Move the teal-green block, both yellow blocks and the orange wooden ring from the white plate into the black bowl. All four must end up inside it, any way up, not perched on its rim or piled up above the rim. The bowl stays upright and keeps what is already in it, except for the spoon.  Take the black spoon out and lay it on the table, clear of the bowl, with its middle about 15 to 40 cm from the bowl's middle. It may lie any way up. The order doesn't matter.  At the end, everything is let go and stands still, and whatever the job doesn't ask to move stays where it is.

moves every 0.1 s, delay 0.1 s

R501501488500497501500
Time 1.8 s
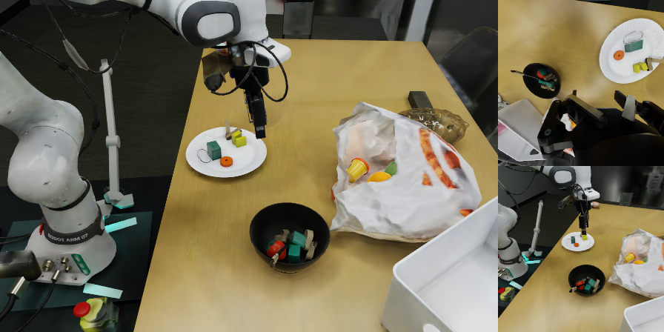C539 R506640456513599491486511598089e388545423

R502502476500493501500
R504505452500484502488
R506506433500477503488
R507507417500468504483
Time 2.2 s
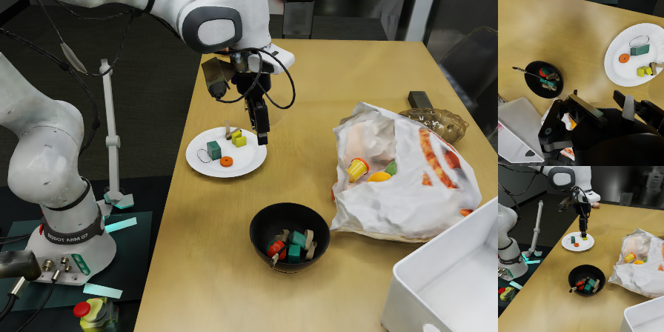C539 R507641449511599493478510597081e389545422

R506507410500462504492
R506507408500458504484
R506507409500455504491
R508510410500455504485
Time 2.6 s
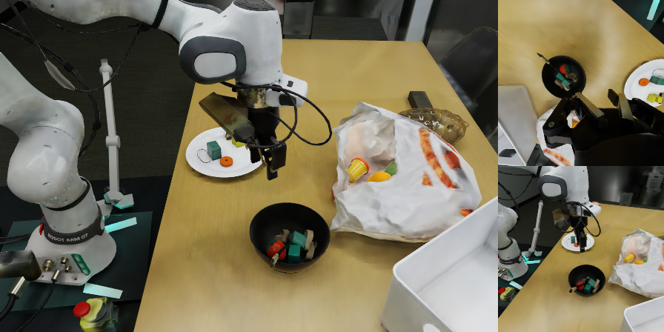C539 R509644423507600498444506583062e390545417

R510513410499455505491
R513516414499460505487
R515518418498464504493
R515516434498473503492
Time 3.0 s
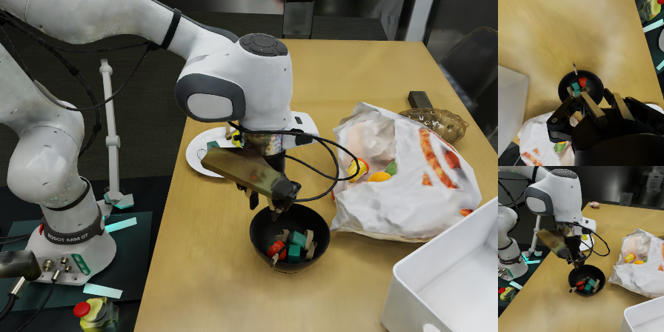C539 R510648397503600502415502552045e395545413

R514513448497480503500
R512507469498488502500
R510502484498493500500
R509499492499496499500
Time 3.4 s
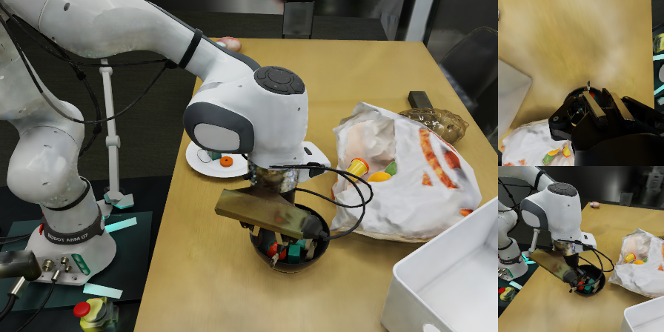C539 R512653383499600501406499535040e403545412

R507497495
R506496496
R505497496
R504498496
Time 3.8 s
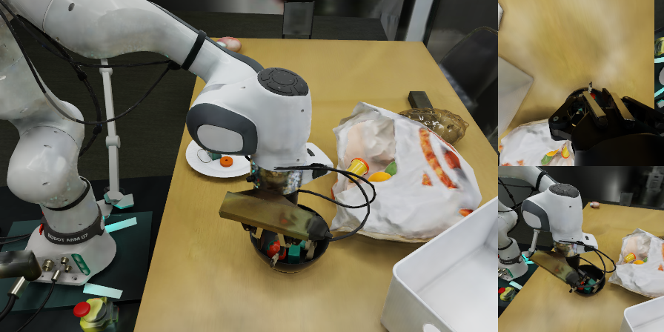C539 R513652382500600500405500532040e404545412

R503499497
R502500498
hold
hold
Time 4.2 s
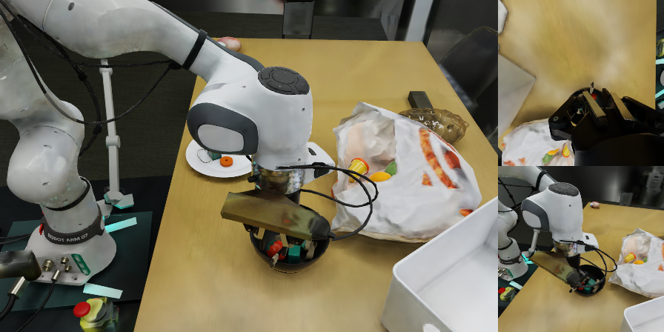C539 R514652381500600500405500532040e405545412

hold
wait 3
R499508500
R499516500500499500500
R499526500
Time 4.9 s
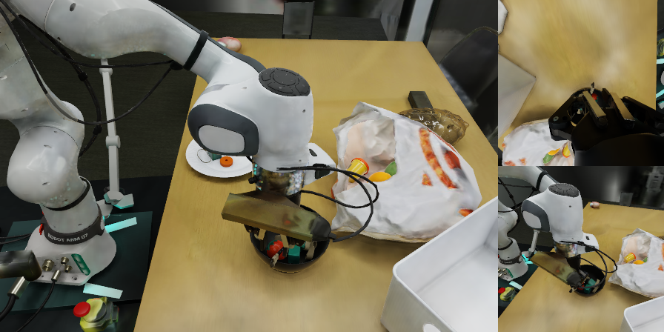C539 R514653381501600500405500532040e405545412

R498534501
R497531501
R497525502
R497518502
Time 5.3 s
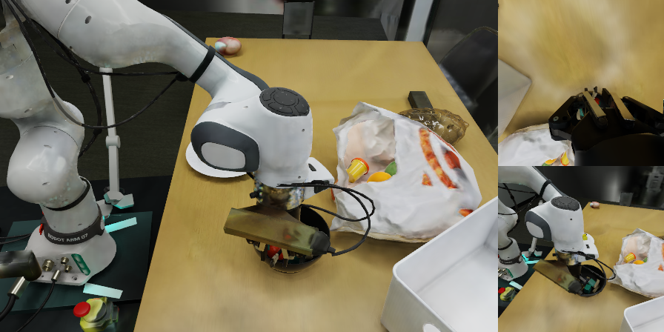C539 R514662380500600500405500532040e410545412

R497514502
R497508503500499500480
R496504503500499500480
R497501503501499500464
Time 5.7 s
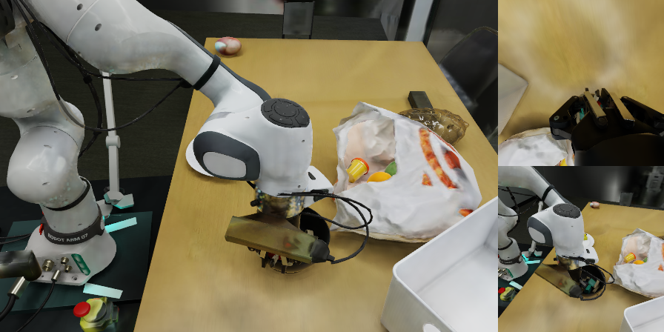C539 R514665380500600500405500531026e412545412

R497500503501499500474
R497500503501500500484
R497500503500500500494
R497500503500500500495
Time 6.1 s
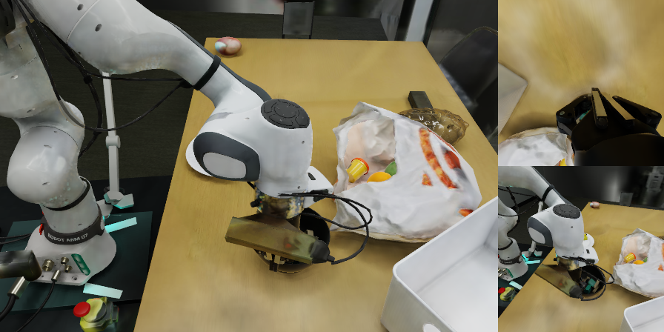C539 R514665380500600500405500531005e412545412

R497500503500500500495
R497500503
R497500503
R497500503
R497500503
R497500502
R498499501
hold
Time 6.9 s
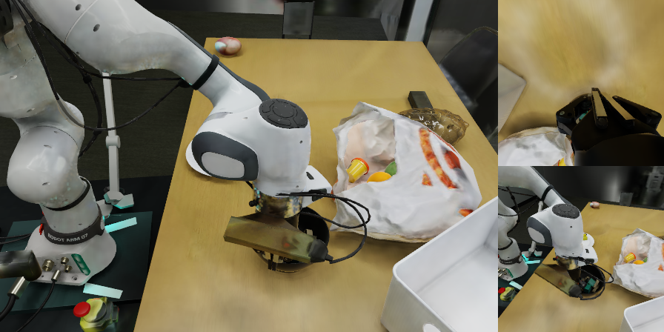C539 R514665381500600501405500531005e411545412

hold
hold
R501499498
R501499498
R501499498
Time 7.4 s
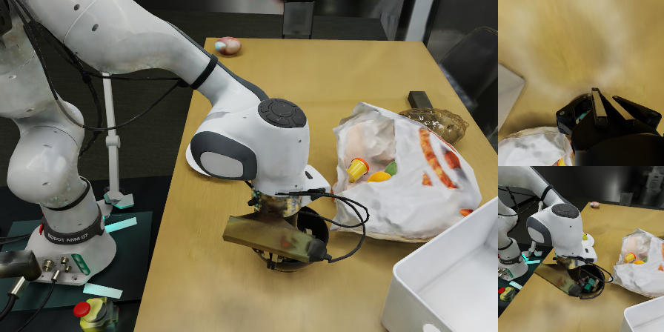C539 R513665381500600501405500530005e411545412

hold
hold
hold
R501494499
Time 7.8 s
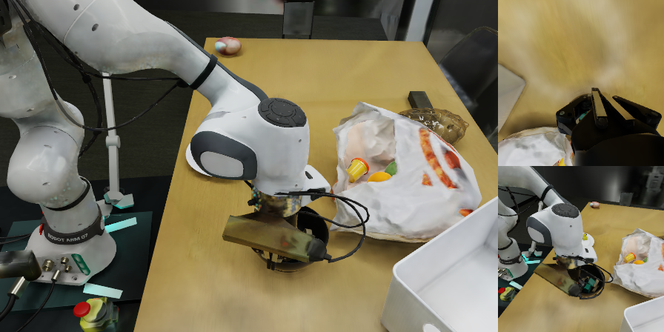C539 R513664381500600500405500531005e411545412

R501487498
R500481497
R499477497
R496466498
R495457499502500501495
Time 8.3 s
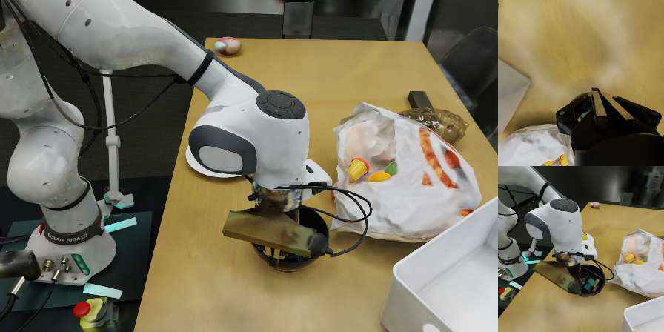C539 R514660380502600499405502531005e408545412

R495452520505502500495
R496451541508503499495
R498466567511505498495
R500480585514506496495
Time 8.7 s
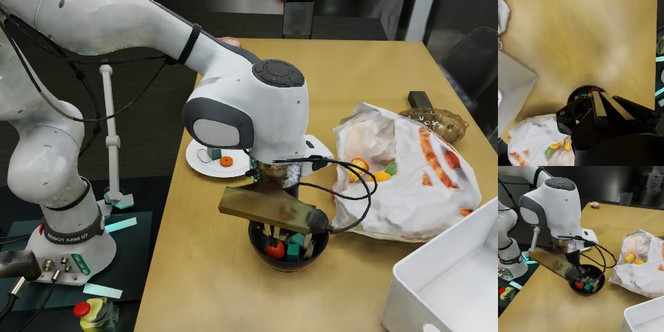C539 R514646387504600504406503534005e400545411

R499494594515506496495
R498501595516507496495
R500503594516507494495
R501503592516508493495
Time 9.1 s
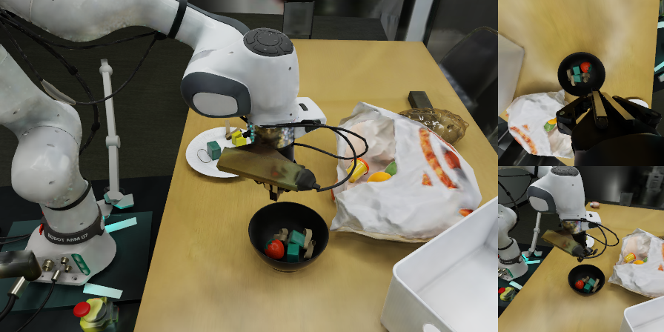C539 R515644411508598516408501539005e395545411

R501508590516508494495
R500513588515507494495
R500535570511506496495
R500556554508504497495
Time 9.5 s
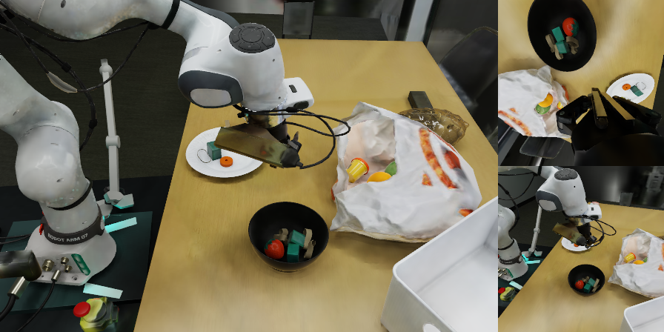C539 R515647438516594530411501545005e393545411

R500573532505503499495
R502584518
R504577506
R506566500
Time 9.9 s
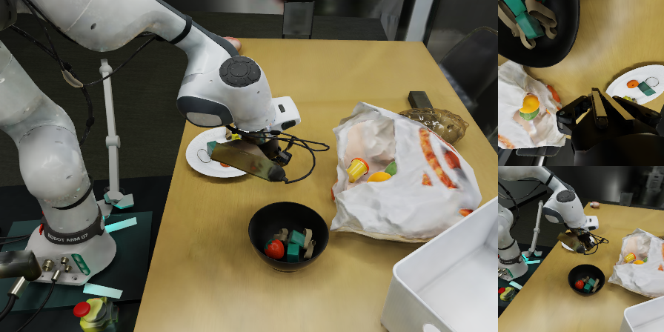C539 R513665451519592535413499549005e402545413

R507546498
R508531498
R508517498
R509508499
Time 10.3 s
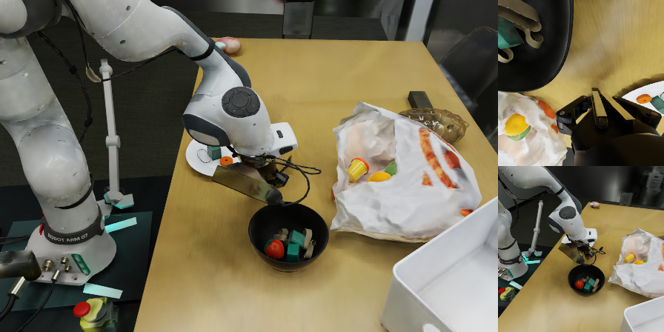C539 R513679451518592534413499549005e413545419

R508504499500499498535
R507504499500499499535
R507504499500499499533
R506504499500499499523
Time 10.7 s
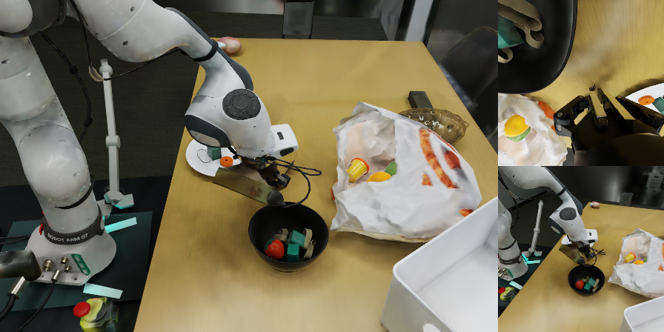C539 R514679450518592534413499549022e414545420

R506504499500500499513
R504504500
R502503500
hold
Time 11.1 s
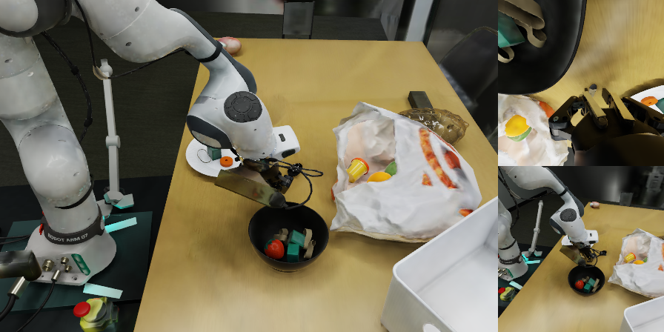C539 R515681450519592534412500548040e416546421

hold
hold
hold
hold
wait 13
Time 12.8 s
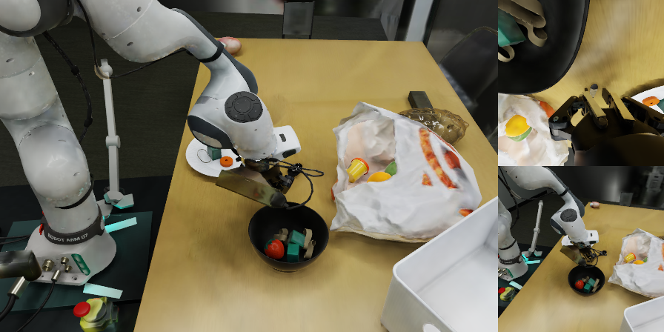C539 R515681450519592534413500548040e416546421

R498489500
R499478500
R491460508497494501500
R481446516494488502500
R463453530490477502506
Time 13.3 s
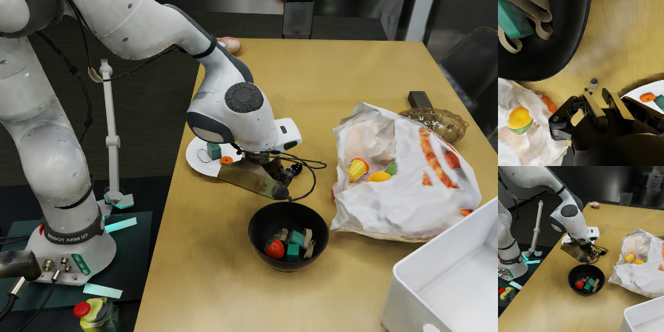C539 R516675452519592533411502545040e412545419

R451465538486470502506
R444483541483465503508
R444496540481463503500
R446503539480462503506
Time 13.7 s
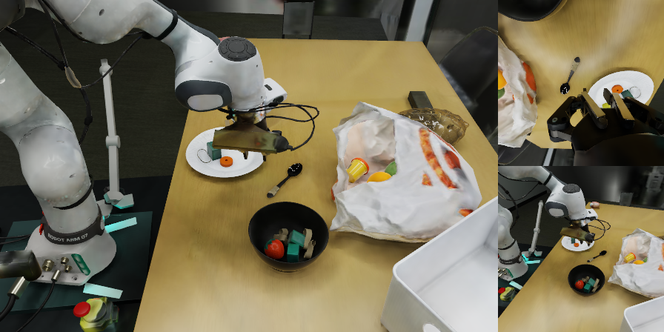C539 R501663467508597524401506509050e399544415

R447505540479462503500
R449506540480464502500
R451506540482466502500
R462505532486476502500
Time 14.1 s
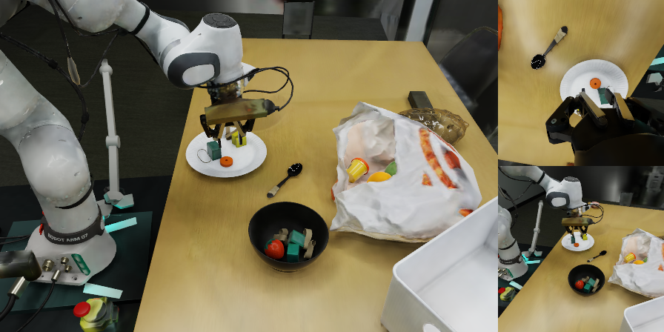C539 R486665480502599510403505475052e396544416

R472504523490485502500
R487503510493493501500
R497502502495497501500
R502502497495500501500
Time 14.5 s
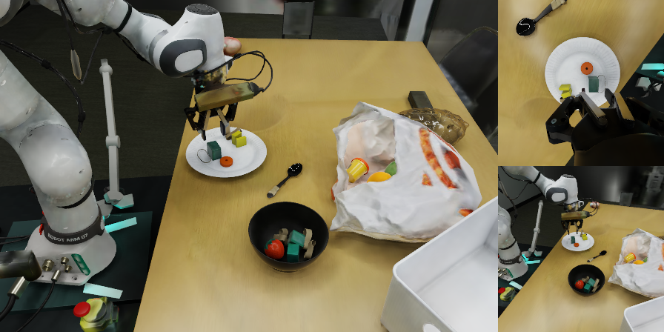C539 R476666488501600504409503459052e395544417

R503502496496500502500
R503502496496500502500
R503502496496501502500
R504501497496501501500
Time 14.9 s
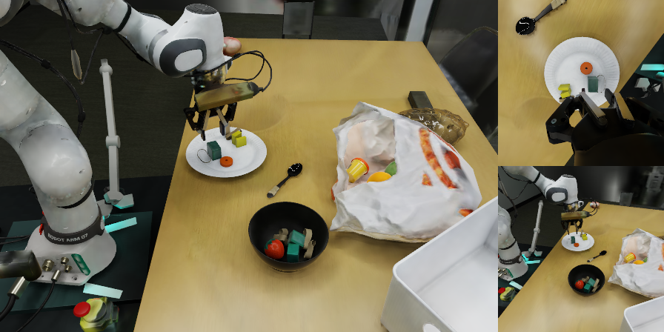C539 R475666488501600503409502458052e395544417

R504501499
R503500499
hold
hold
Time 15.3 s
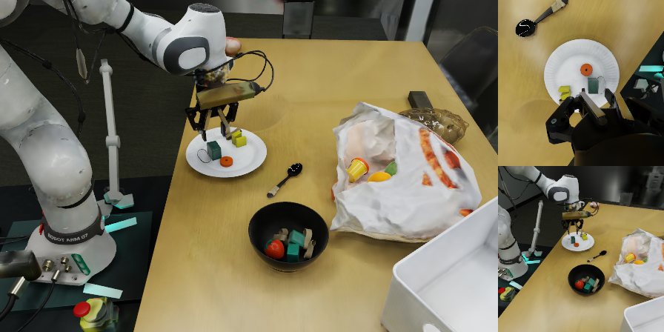C539 R476667487500600500409500458052e396544419

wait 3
R498507500501497500500
R497515500501494500500
R497524500501492500500
R498532501501492500500
